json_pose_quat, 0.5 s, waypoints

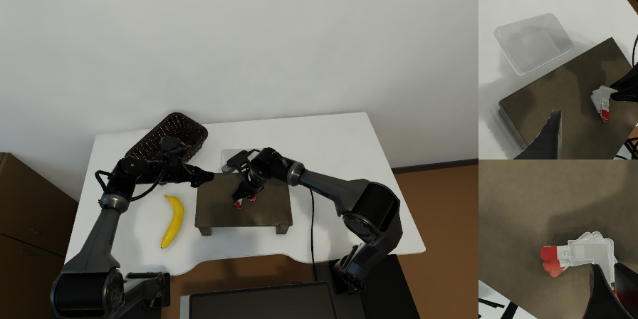R 244 -14 143, 10 16 -98, 59 -81 -7, 14. L 274 123 245, 28 -71 -65, -57 -67 48, 86. Camera -108 25 924, 52 -2 -85, -7 -100 -2
{"right": {"position": [0.244, -0.014, 0.143], "rotation": [0.061, -0.947, -0.306, -0.075], "gripper": 0.014}, "left": {"position": [0.274, 0.123, 0.245], "rotation": [0.337, 0.879, -0.230, 0.248], "gripper": 0.086}}

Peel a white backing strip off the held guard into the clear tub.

{"right": {"position": [0.244, -0.010, 0.165], "rotation": [0.129, -0.944, -0.298, -0.059], "gripper": 0.000}, "left": {"position": [0.325, 0.095, 0.243], "rotation": [0.422, 0.898, 0.063, 0.108], "gripper": 0.030}}
